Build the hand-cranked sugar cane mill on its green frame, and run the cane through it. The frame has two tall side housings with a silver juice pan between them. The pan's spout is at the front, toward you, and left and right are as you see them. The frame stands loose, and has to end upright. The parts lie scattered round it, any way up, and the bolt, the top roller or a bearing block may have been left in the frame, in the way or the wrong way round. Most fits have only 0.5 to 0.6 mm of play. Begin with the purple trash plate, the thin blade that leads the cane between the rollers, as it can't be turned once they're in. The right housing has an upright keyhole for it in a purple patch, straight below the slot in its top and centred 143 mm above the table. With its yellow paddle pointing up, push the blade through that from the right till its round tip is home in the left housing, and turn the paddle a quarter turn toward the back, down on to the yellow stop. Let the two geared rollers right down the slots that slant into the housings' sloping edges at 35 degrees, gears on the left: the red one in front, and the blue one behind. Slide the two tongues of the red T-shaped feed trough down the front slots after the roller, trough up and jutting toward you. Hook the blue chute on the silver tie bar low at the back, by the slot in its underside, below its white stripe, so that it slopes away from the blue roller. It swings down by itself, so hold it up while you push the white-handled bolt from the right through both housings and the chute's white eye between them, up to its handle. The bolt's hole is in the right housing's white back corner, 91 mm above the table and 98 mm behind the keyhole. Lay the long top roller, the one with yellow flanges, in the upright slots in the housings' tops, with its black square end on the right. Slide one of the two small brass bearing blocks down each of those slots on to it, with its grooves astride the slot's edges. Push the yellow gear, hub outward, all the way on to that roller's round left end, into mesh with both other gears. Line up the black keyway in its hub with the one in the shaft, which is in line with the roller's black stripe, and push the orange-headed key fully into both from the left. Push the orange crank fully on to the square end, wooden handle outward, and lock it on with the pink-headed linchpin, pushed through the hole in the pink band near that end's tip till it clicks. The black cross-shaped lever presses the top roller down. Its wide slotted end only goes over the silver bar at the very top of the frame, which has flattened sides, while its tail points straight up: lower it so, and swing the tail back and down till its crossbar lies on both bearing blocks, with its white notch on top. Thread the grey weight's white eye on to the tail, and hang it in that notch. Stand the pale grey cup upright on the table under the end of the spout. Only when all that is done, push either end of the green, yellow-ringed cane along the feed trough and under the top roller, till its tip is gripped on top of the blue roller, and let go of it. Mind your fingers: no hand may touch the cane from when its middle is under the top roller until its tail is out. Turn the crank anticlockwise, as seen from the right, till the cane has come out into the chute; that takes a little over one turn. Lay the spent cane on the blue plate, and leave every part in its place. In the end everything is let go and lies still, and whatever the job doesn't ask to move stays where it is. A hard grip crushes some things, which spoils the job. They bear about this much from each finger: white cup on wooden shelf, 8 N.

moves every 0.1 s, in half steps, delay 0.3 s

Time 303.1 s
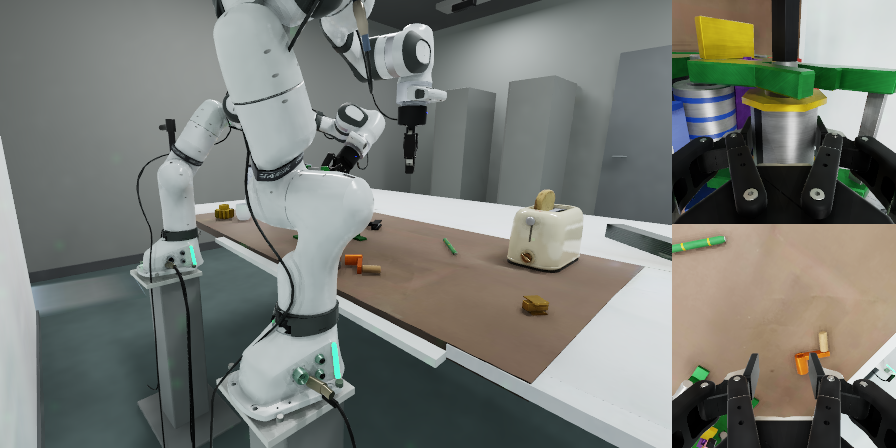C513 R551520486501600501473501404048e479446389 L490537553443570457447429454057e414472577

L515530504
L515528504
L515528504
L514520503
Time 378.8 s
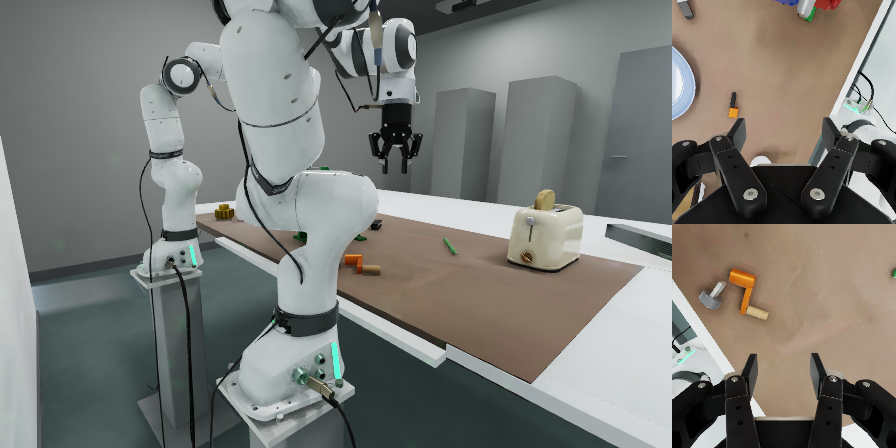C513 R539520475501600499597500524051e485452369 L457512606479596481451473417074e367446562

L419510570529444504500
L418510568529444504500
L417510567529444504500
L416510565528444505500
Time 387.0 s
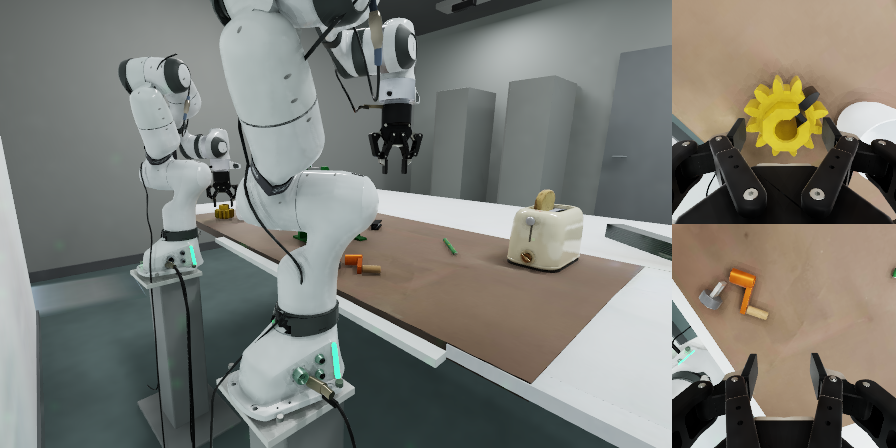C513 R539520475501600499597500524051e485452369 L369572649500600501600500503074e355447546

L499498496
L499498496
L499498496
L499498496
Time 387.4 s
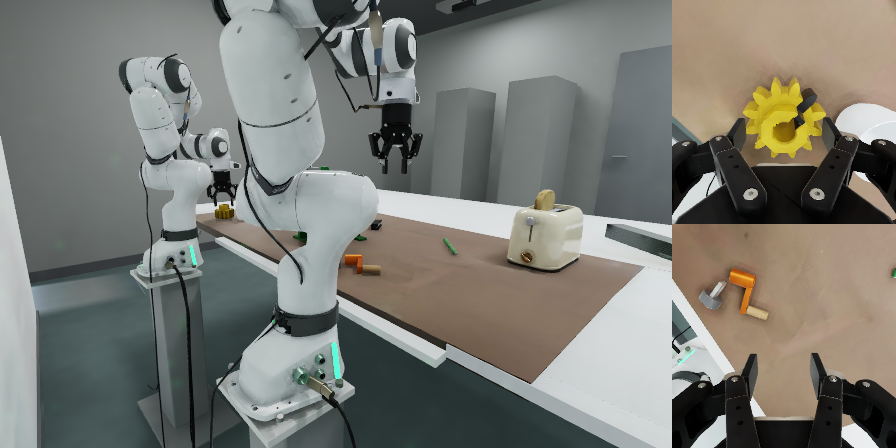C513 R539520475501600499597500524051e485452369 L369572649501600501600499502074e355447546

L499498496
L499498496
L499498496
L499498496
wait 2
L499498498502500499460
L499498498502500499460
L499498498502500499460
L502498499502500499460
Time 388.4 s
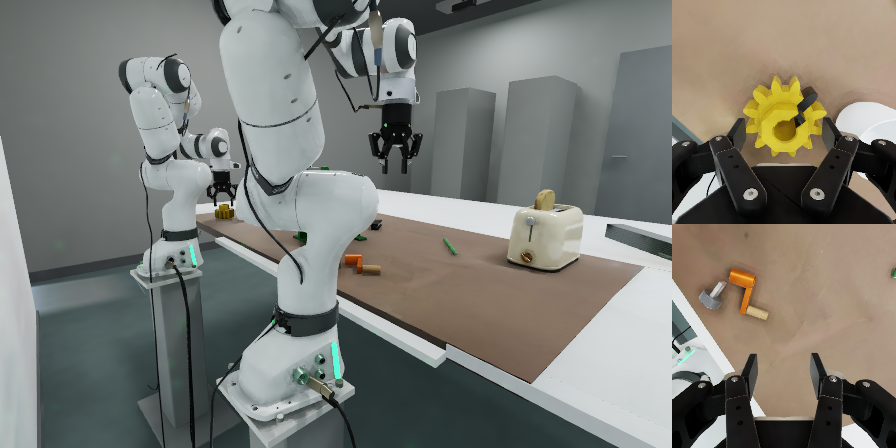C513 R539520475501600499597500524051e485452369 L369572649501600501600499502073e354447546

L502498499500498500460
L502498499500498500460
L502498499500498500460
hold
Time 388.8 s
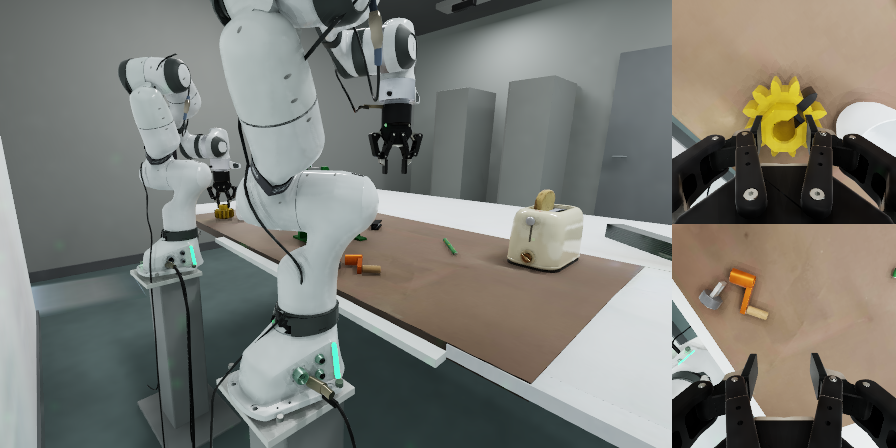C513 R539520475501600499597500524051e485452369 L368572649501600501600499502043e354447546

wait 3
L502482499
L502466499
L501434502
L501406504
L502420506
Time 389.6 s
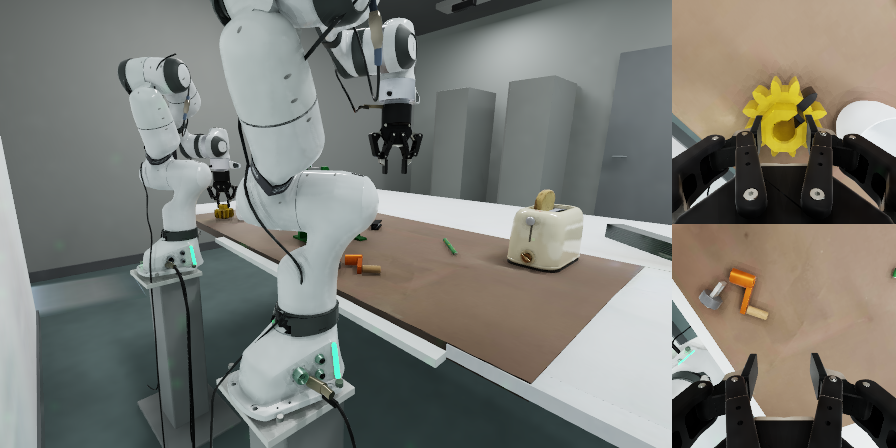C513 R539520475501600499597500524051e485452369 L368571649501600500600499502043e354447545

L501446509
L500476507
L500496507
L500502507
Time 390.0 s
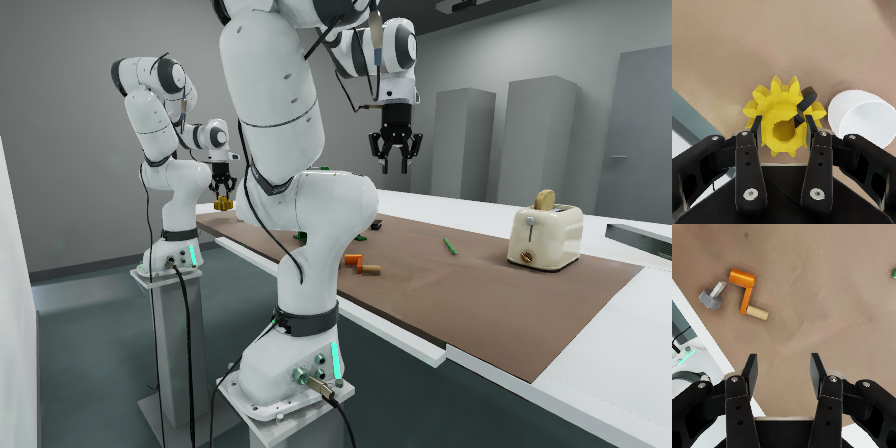C513 R539520475501600499597500524051e485452369 L369562648501600500600499502043e353449539

L500504507
L500504507
L500502507
L500502507
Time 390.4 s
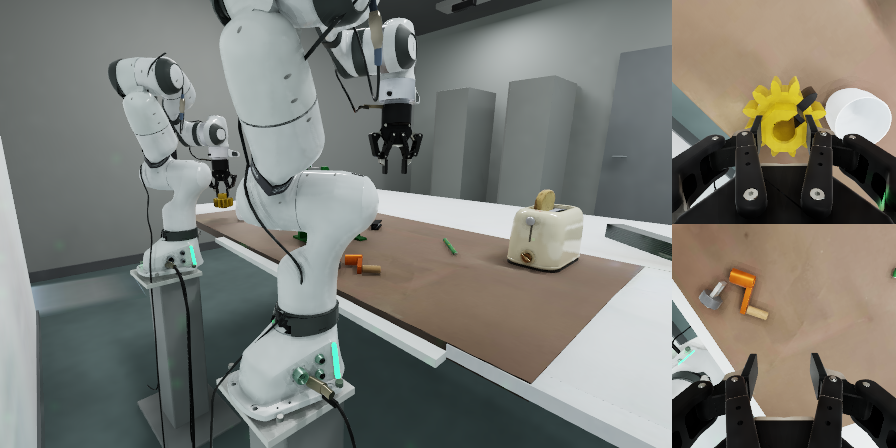C513 R539520475501600499597500524051e485452369 L369559648501600501600499502043e353450536

L500502507
L500504507
L500502507
L501502504
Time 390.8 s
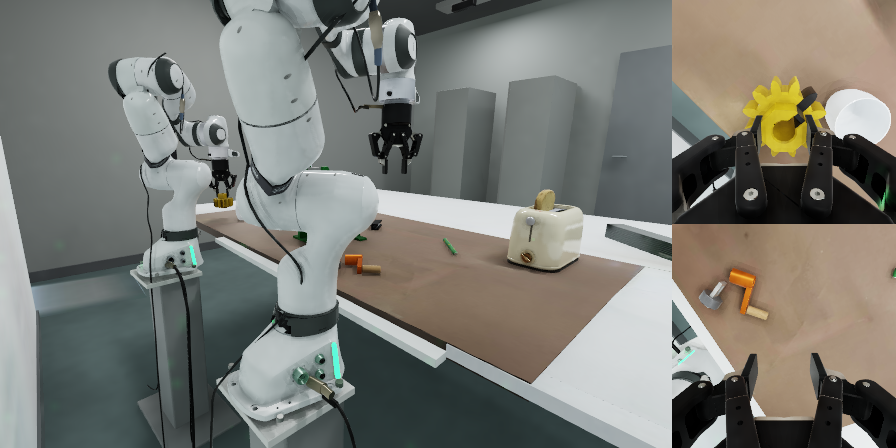C513 R539520475501600499597500524051e485452369 L369559648501600501600499503043e353450536

hold
hold
hold
hold
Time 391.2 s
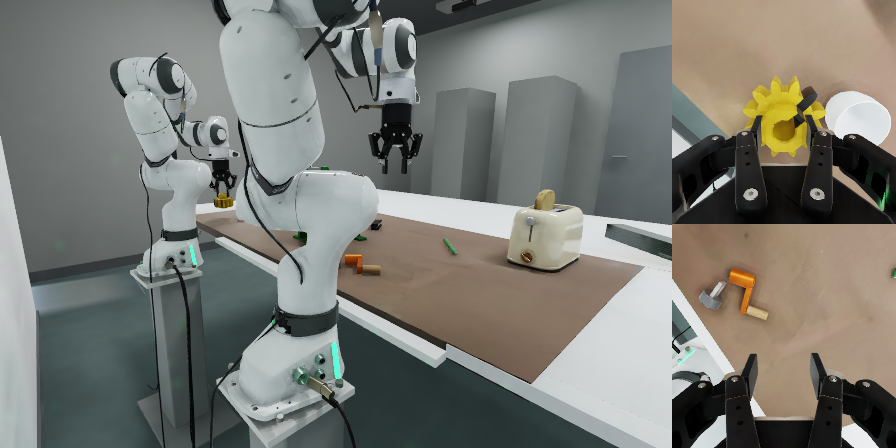C513 R539520475501600499597500524051e485452369 L369559649501600501600499503043e353449538

hold
L509458503489502488490
L518418509477504477490
L539396504467504467490
L561394504462506458490
L581424491461508457490
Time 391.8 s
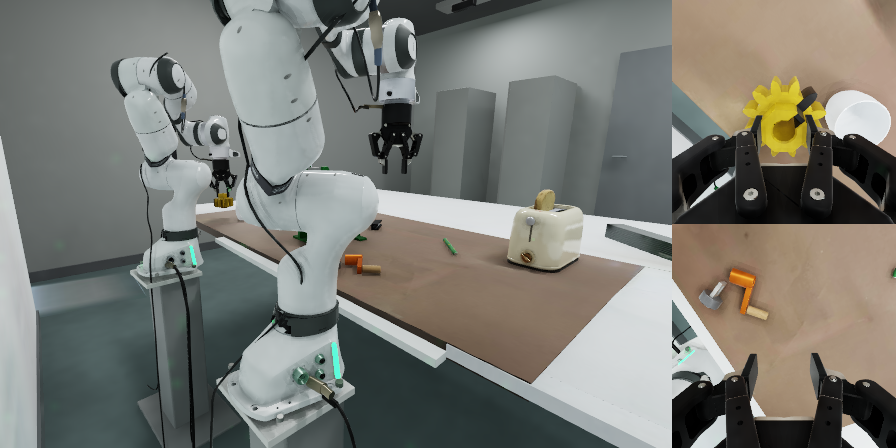C513 R539520475501600499597500524051e485452369 L369557648501600498600499503043e353449539

L593450480461508457490
L582474482470508463490
L585482476472508463490
L589482468472506463490
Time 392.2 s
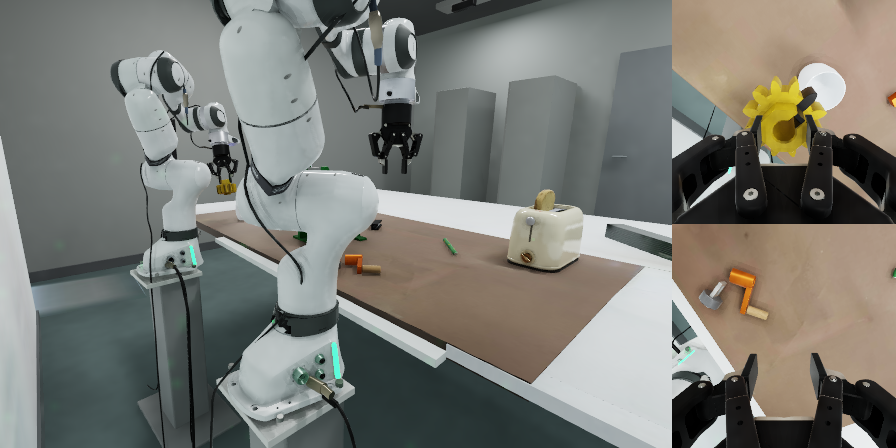C513 R539520475501600499597500524051e485452369 L375542646515597481599485505043e351448544

L584480467475506464490
L588480462474506462490
L591482459473506460490
L589484460474504462490
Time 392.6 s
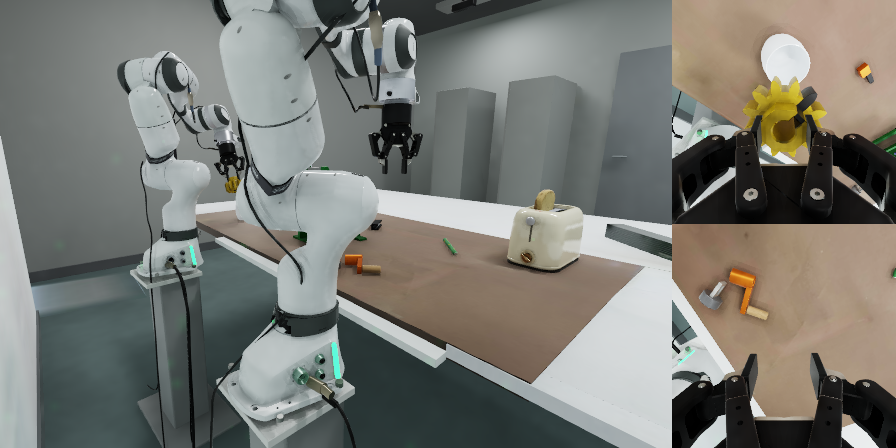C513 R539520475501600499597500524051e485452369 L386540642526590466596474507043e351447551

L592486461474504462490
L595488459473504460490
L595486459473504460490
L595488459473502460490
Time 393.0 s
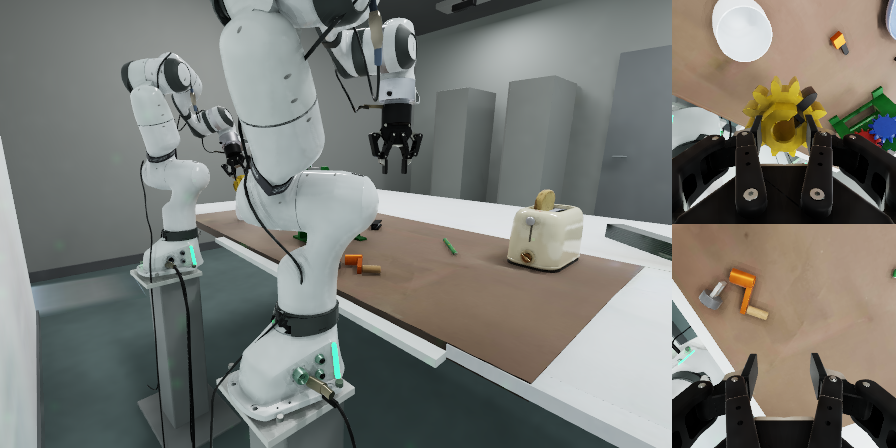C513 R539520475501600499597500524051e485452369 L395538635535582455593465509043e351446554

L596490456473502460490
L596490456474502459490
L595492452474500459490
L597494450473500460490
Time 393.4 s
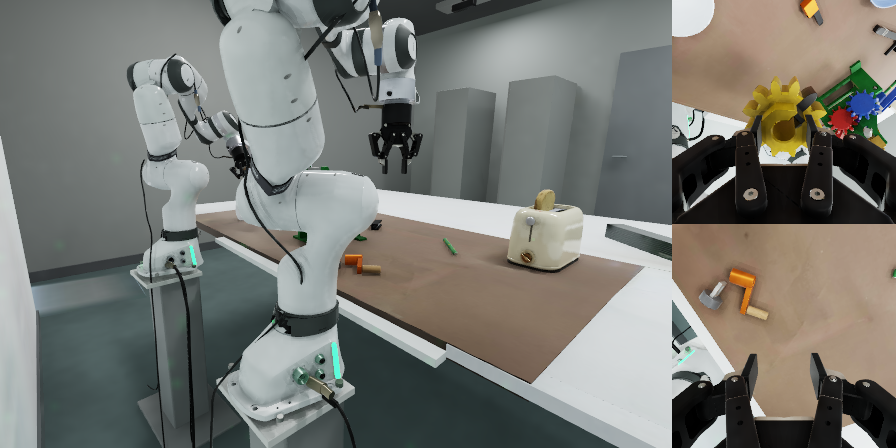C513 R539520475501600499597500524051e485452369 L409538628544569442588455514043e353446560

L596494449473498460490
L597496448473498460490
L597496448473498460490
L599496449473498460490
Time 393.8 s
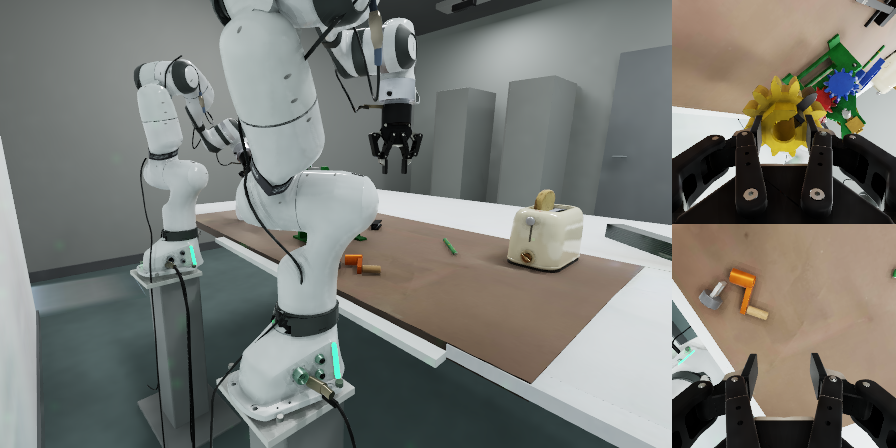C513 R539520475501600499597500524051e485452369 L421537620551554433582447519043e355446565

L572494467480496468490
L572494467481496469490
L577490467479494466490
L588488459477494463490
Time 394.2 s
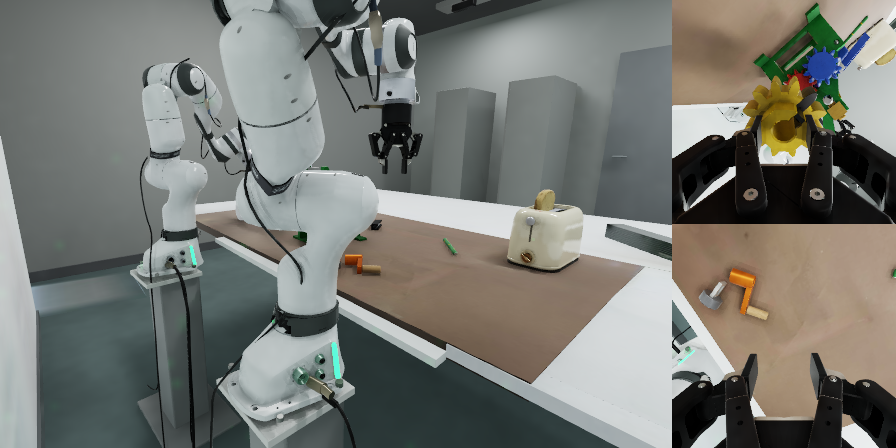C513 R539520475501600499597500524051e485452369 L434538611555538426576441526043e359446570

L569492470481494469490
L569496470481494469490
L567494474481492469490
L570490474481490469490
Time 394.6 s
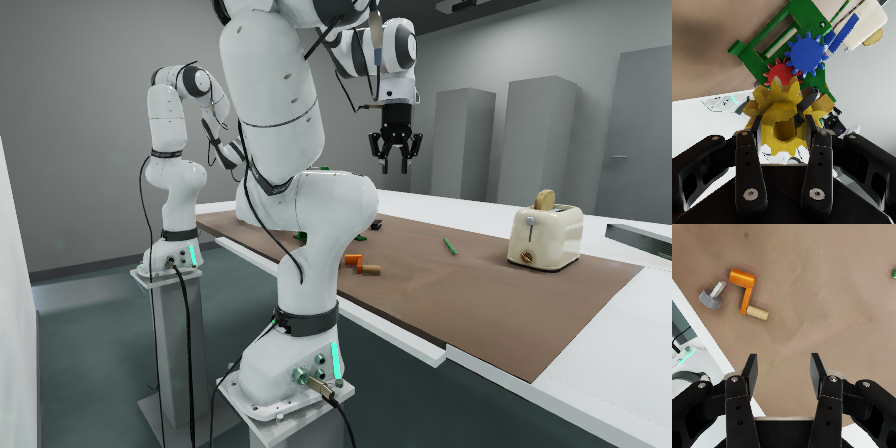C513 R539520475501600499597500524051e485452369 L444538605557525422571437531043e363447575

L565492475482490471490
L549492486486490476490
L539492490491490480490
L534490493495488482490
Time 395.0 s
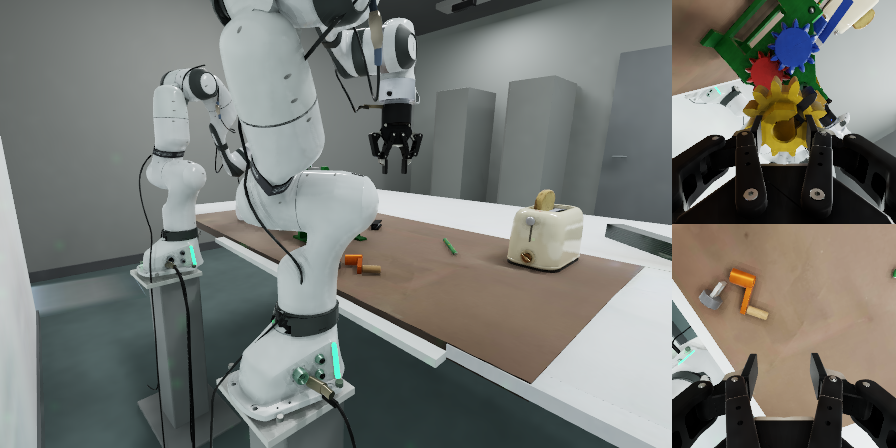C513 R539520475501600499597500524051e485452369 L452538599557513419566434536043e367449580

L533486495495488482490
L533486495496488483490
L530488494496488483490
L528490495496488483490
